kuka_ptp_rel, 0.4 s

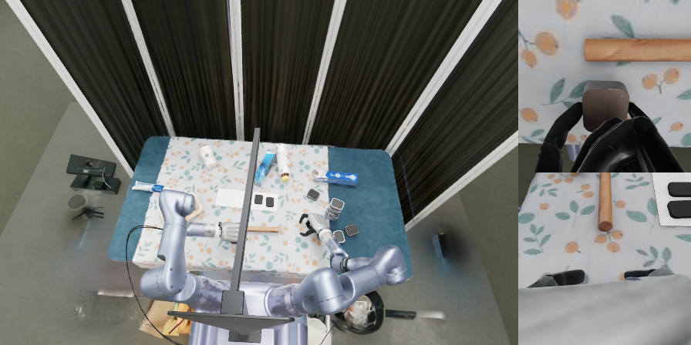R joints 25 -79 11 -92 -70 43 0, 351 -208 48, -7 76 -64, 100 5 -5, 45, tips -14 90 125, -25 127 141, -30 80 93, -38 85 71, -52 85 59. L joints -83 -94 48 -87 80 81 35, 284 87 53, -14 -1 -99, 5 -100 0, 46, tips 23 89 122, 42 128 137, 34 78 80, 43 82 63, 56 84 49. Camera -140 -34 1329, 52 3 -86, 7 -100 1

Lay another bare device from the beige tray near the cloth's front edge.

R: GRIP(42.2)
L: PTP_REL {A1 -5.83, A2 -4.95, A3 1.57, A4 13.73, A5 9.53, A6 0.27, A7 -10.01}
L: GRIP(30.8)
